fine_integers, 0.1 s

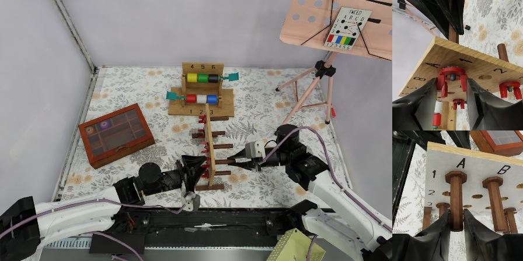R 165 -71 190, 1 97 -25, 96 6 27, 15. L 151 19 190, 28 -95 -11, -50 -4 -87, 37. Camera -125 44 896, 50 0 -87, 1 -100 1
16474,-7068,19024,-12343,-16217,-12627,1473,15121,1936,19014,8693,-20644,19847,3723

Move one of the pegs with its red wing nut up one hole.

16302,-6801,19190,-11959,-16264,-12580,8,14941,1667,19316,8472,-20571,19817,2094
